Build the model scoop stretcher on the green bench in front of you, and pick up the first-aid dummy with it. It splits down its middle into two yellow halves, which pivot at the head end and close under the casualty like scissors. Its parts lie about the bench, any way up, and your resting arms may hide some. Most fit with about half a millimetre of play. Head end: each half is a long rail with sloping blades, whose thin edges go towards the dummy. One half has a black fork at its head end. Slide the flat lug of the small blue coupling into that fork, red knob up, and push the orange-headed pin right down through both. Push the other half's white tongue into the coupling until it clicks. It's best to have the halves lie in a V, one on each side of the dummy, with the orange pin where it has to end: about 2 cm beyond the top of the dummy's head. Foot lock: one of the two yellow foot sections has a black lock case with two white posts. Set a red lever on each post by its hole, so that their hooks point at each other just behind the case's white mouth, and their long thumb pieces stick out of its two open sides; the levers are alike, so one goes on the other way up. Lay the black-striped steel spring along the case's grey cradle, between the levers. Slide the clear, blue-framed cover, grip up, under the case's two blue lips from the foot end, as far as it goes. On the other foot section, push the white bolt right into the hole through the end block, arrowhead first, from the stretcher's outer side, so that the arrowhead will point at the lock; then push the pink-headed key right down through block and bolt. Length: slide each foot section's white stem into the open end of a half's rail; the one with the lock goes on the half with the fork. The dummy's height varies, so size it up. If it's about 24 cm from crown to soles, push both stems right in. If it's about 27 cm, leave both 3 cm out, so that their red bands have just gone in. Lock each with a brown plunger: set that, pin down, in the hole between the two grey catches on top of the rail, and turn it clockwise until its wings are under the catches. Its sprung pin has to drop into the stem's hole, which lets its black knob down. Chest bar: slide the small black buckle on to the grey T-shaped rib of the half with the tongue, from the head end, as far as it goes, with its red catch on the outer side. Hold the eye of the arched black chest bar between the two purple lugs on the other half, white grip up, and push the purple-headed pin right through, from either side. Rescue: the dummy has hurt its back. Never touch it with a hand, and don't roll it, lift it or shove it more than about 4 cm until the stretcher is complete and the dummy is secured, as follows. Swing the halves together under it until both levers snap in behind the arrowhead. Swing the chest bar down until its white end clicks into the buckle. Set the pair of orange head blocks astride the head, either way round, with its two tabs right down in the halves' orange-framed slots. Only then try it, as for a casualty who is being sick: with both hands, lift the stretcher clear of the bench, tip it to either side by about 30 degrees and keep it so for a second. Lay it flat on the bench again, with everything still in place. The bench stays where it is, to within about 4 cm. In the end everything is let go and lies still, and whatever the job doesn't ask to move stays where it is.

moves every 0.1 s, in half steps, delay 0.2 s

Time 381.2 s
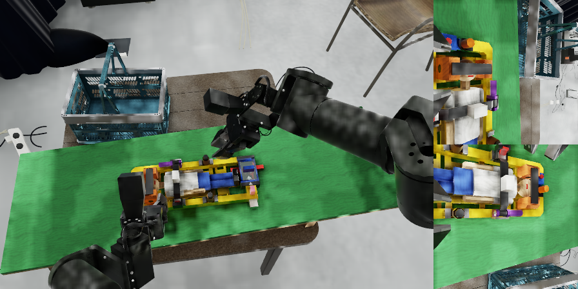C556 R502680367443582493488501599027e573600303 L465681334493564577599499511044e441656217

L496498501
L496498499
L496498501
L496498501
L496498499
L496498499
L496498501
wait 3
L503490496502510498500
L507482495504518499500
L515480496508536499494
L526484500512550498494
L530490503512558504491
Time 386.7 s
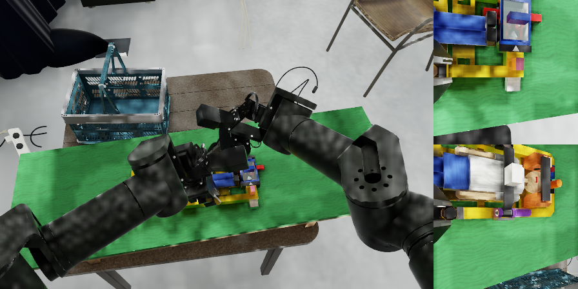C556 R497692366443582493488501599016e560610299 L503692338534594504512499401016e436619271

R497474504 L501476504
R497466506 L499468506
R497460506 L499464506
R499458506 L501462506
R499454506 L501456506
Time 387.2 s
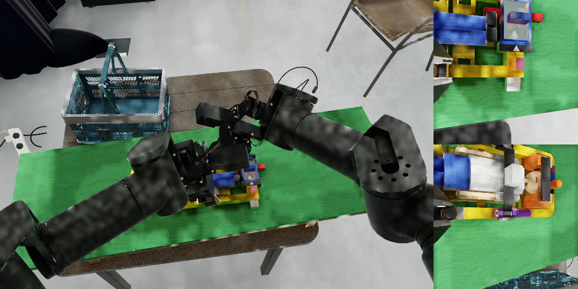C556 R497689365444582492488502599016e565607301 L503688337533594503512499401016e435617272

R497450508 L501452508
R497448508506500503490 L501454508506500499490
R497448508510500504490e545474507 L501458508510500500490
R499452506515500504490e554478505 L501468506516500501490
R495456503517502507490 L499476506520500501490
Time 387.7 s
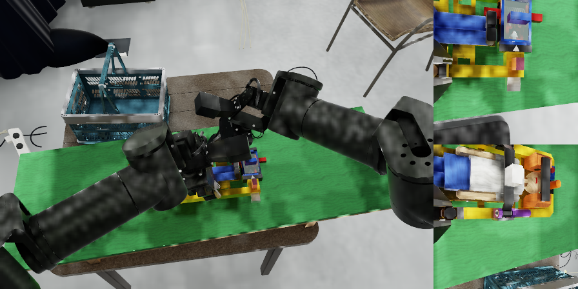C556 R498680365444583494488499599016e572600303 L503680337533594504512500401016e433614272

R496466497523500506490 L501492504524500502490
R496470497530498505490 L501500506530500501490
R499474494530498505490 L502506502532502501490
R497474491530498505490 L502508502532500503490
R499482494517498505490 L502504500520500501490
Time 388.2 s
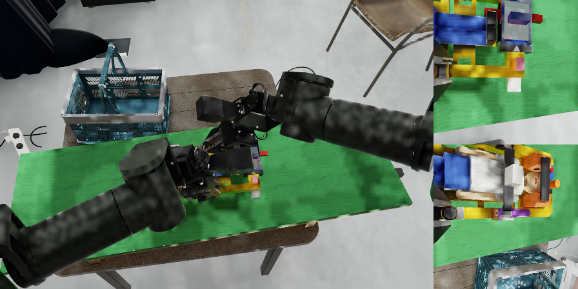C556 R498673366441580511489479597016e585595303 L502678338531592524512521403016e428616269

R499484494515498504490 L502504500516502501490
R496482497522500503490 L501502508522500501490
R497482493522500503490 L501504506524500502490
R497484493522500503490 L501504504522500501490
R499484496518498503490 L501502504518500501490
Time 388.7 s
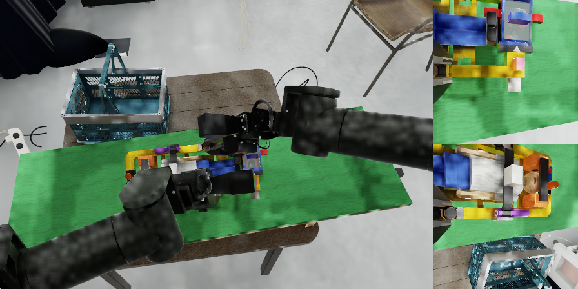C556 R498670364439575526490460591016e592593302 L502681339529586541511539409016e425621264

R499486496512498502490 L503500505514502500490
R498486500510500504490 L501498506512502500490
R498488500510500504490 L501496506512500500490
R498490500506500503490 L501494504508500501490
R498492500 L502494502
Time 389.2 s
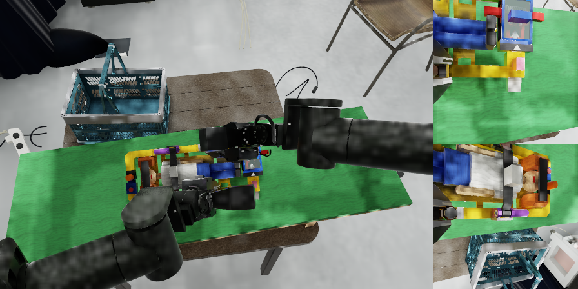C556 R498669363438571534490450586016e596593301 L502683339529581551510550414016e424624261

R498492502 L501490506
R497490504 L503490507
R497490504 L503490507
R498492502 L501490506
R498492502 L501490506
R497492504 L501490506
R497492504 L501490506
R498492502 L501490506
R498492502 L501492506
R497492504 L501494506
R496492501 L501494504
R496492501 L501494504
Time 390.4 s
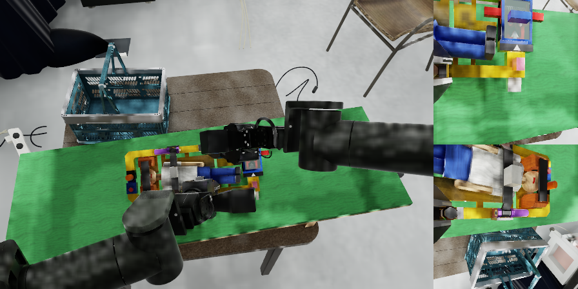C556 R498668363438570535490448585016e597593301 L502683339528580552510552415016e424624261

R498492502 L501494504
R498492502 L501494504
R496492501 L501494504
R496492501 L501496504
R498492502 L501496504
R498494502 L502496502
R498494502 L502498502
R496494501
R496494501
R498494502
R498494502
R496494501
R496498501496498499490 L500498500494500499490
R495502503488498498490 L500496498488500498490
R495504505482500499490 L500494498482500497490
R495506507480500499490 L500492500480500497490
R495510507478500499490 L500492500476498496490
R495512507476500498490 L500492500474498498490
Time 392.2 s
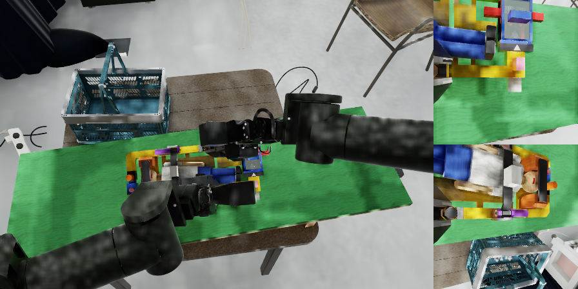C556 R498670364439574528489457590016e594593302 L503682339529584545510544411016e425622263

R494512509476500498490 L498492500474500498490
R494512509474500500490 L498492502474500498490
R495512507474500500490 L498492502474500496490
R495512505478500499490 L500492502476500496490
R493506503486500500490 L498494502484498499490
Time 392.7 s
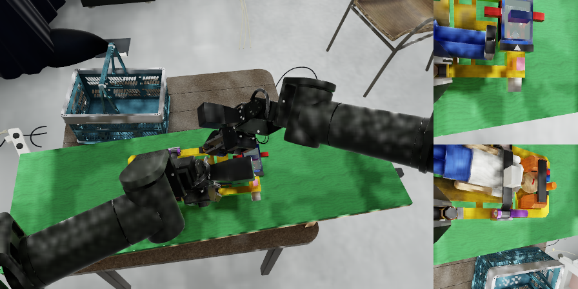C556 R498674365441580510488479597016e586596303 L503681338532592524511522403016e428617268

R493506503486500500490 L498496500484498499490
R496510501482500499490 L500498498480500499490
R494508501486500500490 L498500500486500498490
R496506501488500500490 L498498500488500498490
R494506499486500500490 L499498496486500500490
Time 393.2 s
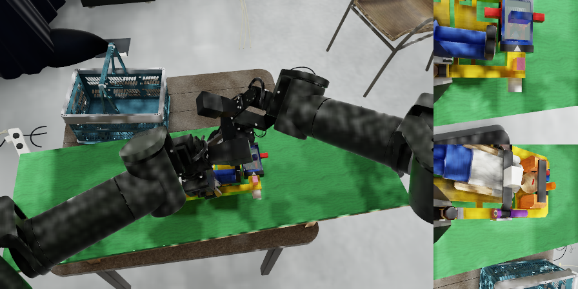C556 R498677366443582498488494599016e577599303 L503679338533594510512506401016e432614272

R494502499492500501490 L498500498490500500490
R496500499
R496498497 L501502496
R496498497 L501502496
R496496497 L501502496
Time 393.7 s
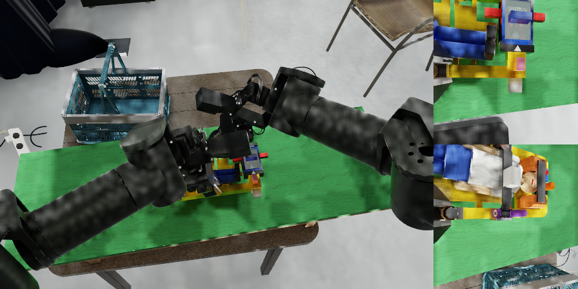C556 R498679366443582493488500599016e572601303 L503679339534594504512500401016e433612273

R496496497 L499502496
R496498497 L499502496
R496498497 L499502496
R496496497 L499502496
R496496497 L499502496
R496496497 L499502496
R496496497
R496496497
R496498499
R496498499
R496498499
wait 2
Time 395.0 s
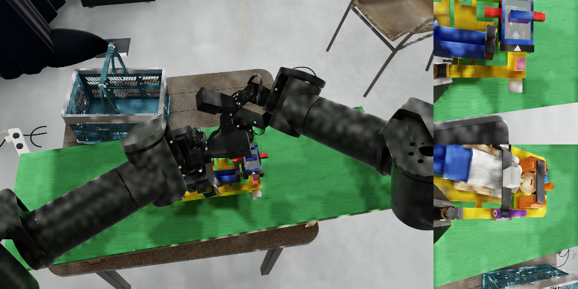C556 R498679366443582493488500599016e572601303 L503679338534594503512499401016e433612273

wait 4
R501500494496500499490 L501496492496500499490
R502502486492500499490 L502494486492500499490
R506504475488500498490 L506492477488500498490
R507504467486500498490 L507490469486500498490
R510502465486500498490 L507490467488500498490
R507500471488500498490 L506490473490500498490
R506500477490500498490 L506490477490500498490
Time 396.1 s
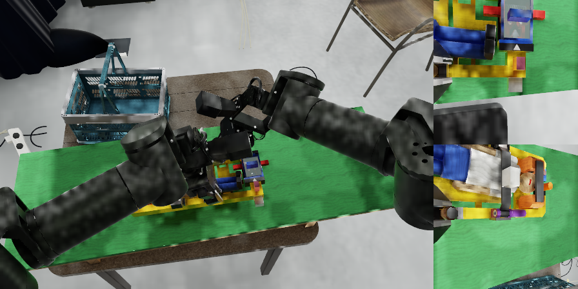C556 R498680360444581485488510599016e573601303 L504677332535594495512490401016e433611274

R505498483494500499490 L504492485494500499490
R506498487494500499490 L504494488494500499490
R506498487492500499490 L504492488494500499490
R504500486492500499490 L504492488492500499490
R504502486492500499490 L504494486492500499490
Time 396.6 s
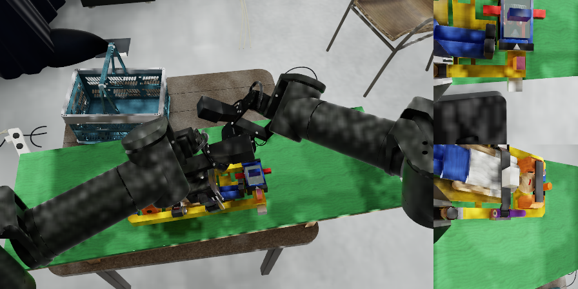C556 R499680354444580479488517598016e575600303 L504676327535593488512483402016e433611274

R503502492492500499490 L503494494492500499490
R503504496490500498490 L502494498490500498490
R502504500494500499490 L502496502494500499490
hold
R504502499
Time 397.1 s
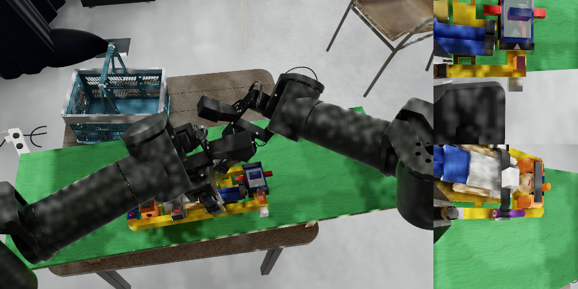C556 R499680352445579473488524596016e574601303 L505674325536591481512476404016e434610275

R504502499
R504502499
hold
hold
hold
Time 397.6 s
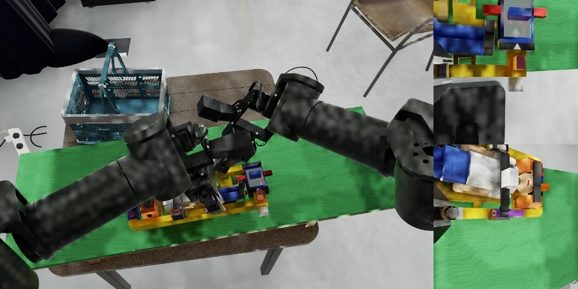C556 R499680352445579473488524596016e573601303 L505674325536591481512475404016e434609275

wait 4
R501498494492502499490 L499494496494500499490
R502496488486502498490 L500486490486500498490
R500498488488500500490 L499486492488500500490
R500502490490500500490 L501492494489500502490
R501502494494500501490 L501498496494500501490
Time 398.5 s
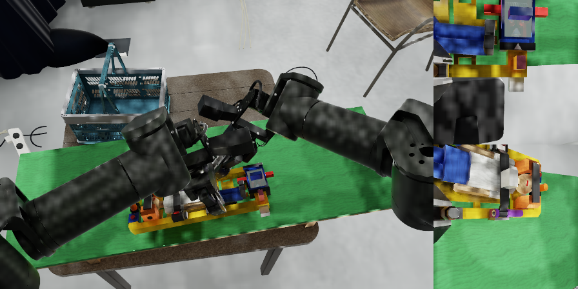C556 R500680350446578469489530595016e572601303 L505672324537589476511470405016e435608276

R498502498
R497502504504500503490 L498506502504500503490
R497502508510502504490 L497512506510500504490
R496504515517502507490 L496522512517500507490
R495502521523500510490 L494528515523500510490
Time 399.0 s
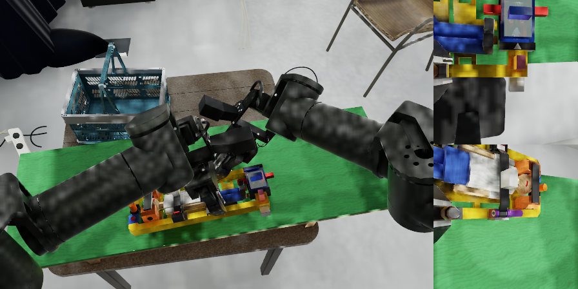C556 R500681350445577468489531594016e572602302 L505672324536590474511469406016e436608276

R492508525526500512490 L493536517527502510490
R492514523527500510490 L493544519527502510490
R495520521523500510490 L495546517521500507490
R495520517517500507490 L496542515517500507490
R496516512509500506490 L496530510510500504490
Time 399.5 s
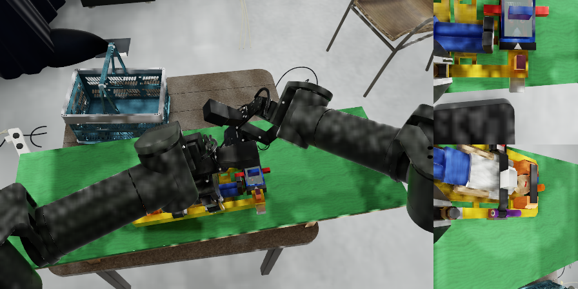C556 R499683357438577485488509599016e578603302 L504680329528596494512491401016e435611275

R497516508506500503490e497522493 L497524506506500503490
R497518508 L497524508
R497520506502502502490 L497524504502500502490
R499514504 L498518502
R500514502 L500516500
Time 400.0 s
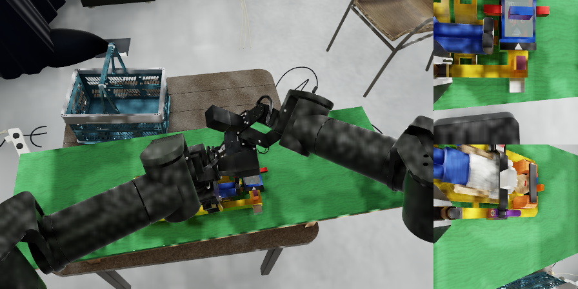C556 R498687359435576491488502599016e578608301 L504687332526597501512498401016e436614274

R500516502 L500518500
R500518500500500502490 L498518500500500502490
R500516500 L498516498
R500516500 L498516498499500504490
R500512500502500502490 L498514498
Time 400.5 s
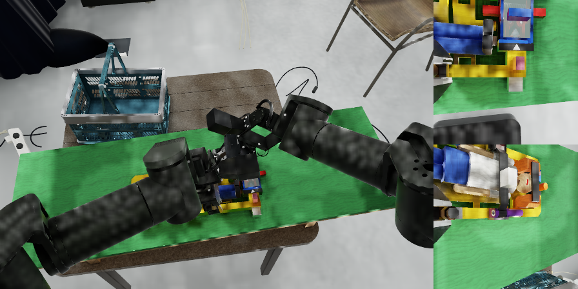C556 R498690360434575491488502599016e577610300 L504690332525597502512499401016e437615273

R500508500 L498510498499500504490
R500506500 L498506498
R500504500 L498506498
L498506498
L498506498
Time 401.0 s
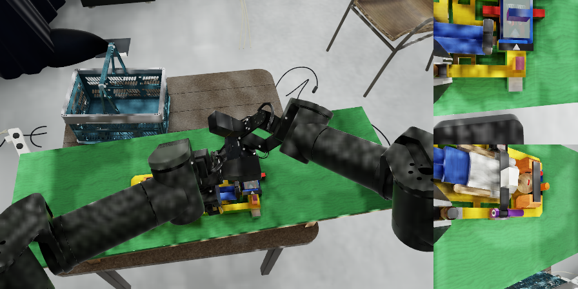C556 R498691360433574491488501599016e576612300 L504691332523597501512499401016e438616274

L498504498
L498504498
L498506498
L498506498
L498504498
L498504498
L498506498
L498506498
L498504498
R500502498500500500514 L498504498500500500514
R500500500500500500510 L500502498
R500500498500500500508
L499502496500500500494
R510492504 L497494495500500500491
R517484505 L492486497500500500493
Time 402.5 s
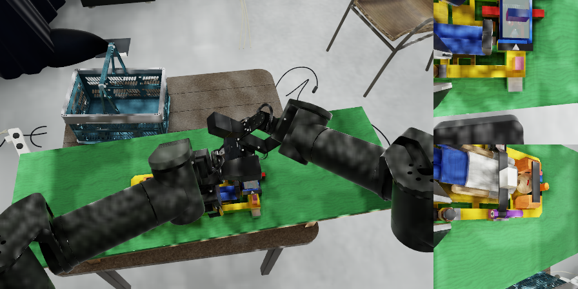C556 R497691359433574492488501599025e576612300 L504691332523597502512499401027e438615274

R523472508 L490472498
R525464508 L488464498
R528452513 L488450496
R528444515 L489442494
R523436518500500500514 L491434491500498500514
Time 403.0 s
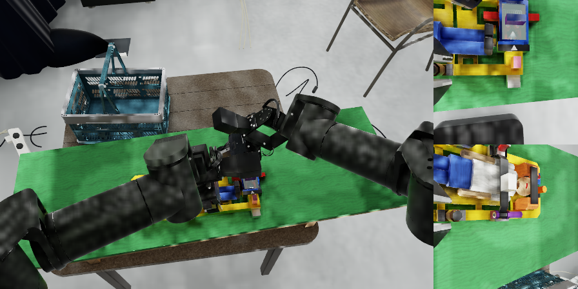C556 R501687360433574491488501599025e581608300 L503685332523597502511500401020e436612274

R519432521500500500514 L492432485500498500514
R513438522500500500511 L494442485500500500517
R511450522 L494454485500500500510
R506472513 L495478491498498502505
R505486509 L496494497
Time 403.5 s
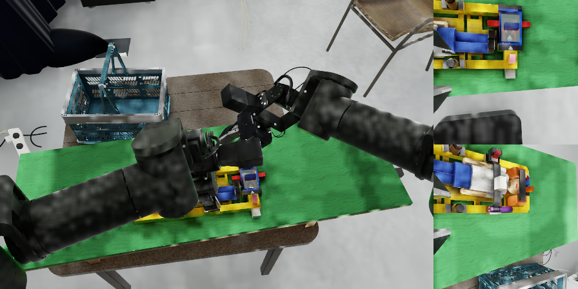C556 R505673363433574491488501599039e586601302 L502670329523597502511500401037e432606275

R504494503 L496502497
R504494503 L497504495
R504496503 L497504495
R504496503 L497504495
R504496503 L497504495
R504496503 L497504495
R504496503 L498504498
R504496503 L498504498
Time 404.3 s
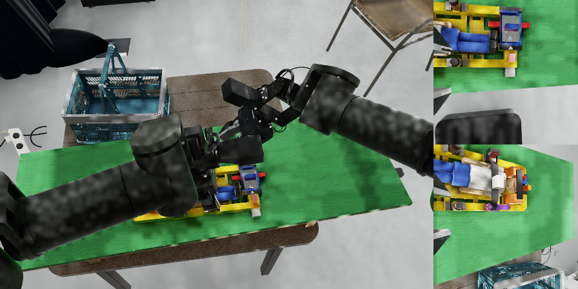C556 R505671364433574491488501599039e586600302 L502667328523597502512499401040e431604275

R504496503
hold
hold
hold
hold
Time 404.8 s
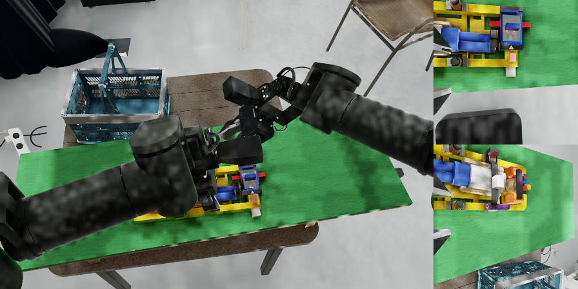C556 R506670365433574491488501599039e586600302 L501667328522597502512499401040e431604275

hold
hold
hold
hold
hold
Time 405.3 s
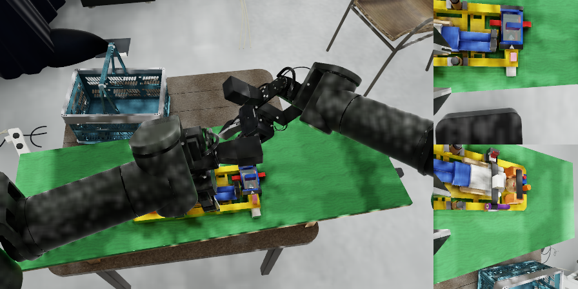C556 R506670365433574491488501599039e586600302 L501668328522597501512499401040e431604275

hold
hold
hold
hold
hold
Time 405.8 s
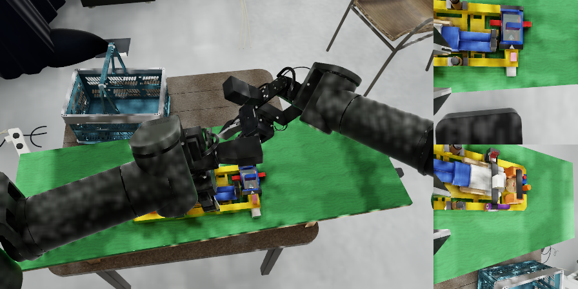C556 R506670365433574491488501599039e587600302 L501668328522597501512499401040e431604275

done
